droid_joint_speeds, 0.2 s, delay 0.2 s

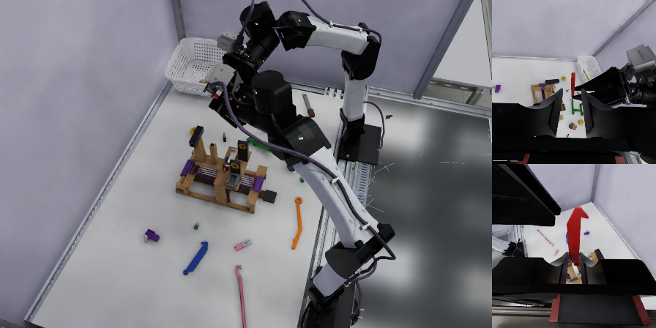R joints 30 100 121 -43 -35 -11, 356 6 410, 37 88 -30, 92 -40 -5, 20. L joints -36 87 115 -41 -8 -30, 347 61 474, 87 -46 -20, -32 -82 47, 35. Camera 126 621 1074, 16 -55 -82, -96 -28 -1

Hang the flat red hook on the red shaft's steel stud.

[-0.01, -0.02, -0.04, 0.03, -0.01, 0.02, 1.00, 0.05, 0.16, 0.15, 0.05, 0.04, 0.06, 0.60]
